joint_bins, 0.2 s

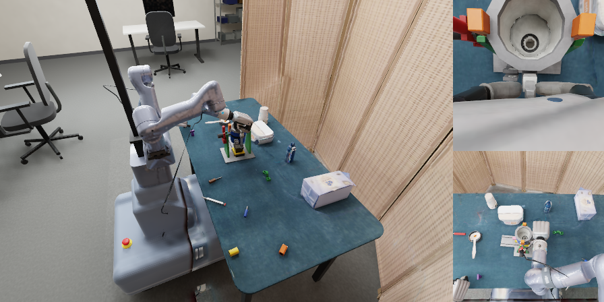R joints 95 -83 32 -105 36 95 -64, 441 -49 203, 0 26 -96, 100 -2 0, 15, tips -6 111 105, -24 127 132, -28 82 82, -48 88 81, -64 89 70. L joints 1 -95 27 -72 85 103 78, 183 403 18, 33 62 -71, 88 -47 0, 36, tips -16 104 110, -2 134 136, 8 89 66, 27 85 67, 45 85 61. Camera 66 -923 873, 24 73 -65, 95 -32 -1

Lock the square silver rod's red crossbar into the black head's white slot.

128 128 128 128 128 128 128 54 128 128 128 128 128 128 128 128 128 128 128 128 128 128 128 128 126 127 135 127 126 123 106 128 128 128 128 128 128 128 128 128 128 128 128 128 128 128
